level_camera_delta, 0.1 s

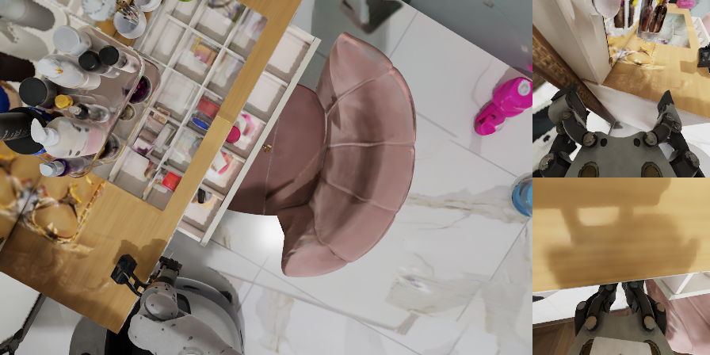R -262 1244 -365, -6 97 24, 48 -18 86, 0. L -641 1091 -462, 15 26 96, 99 1 -15, 121. Camera 1312, -1 99 -11, 100 1 0

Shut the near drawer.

R534498486500500500500
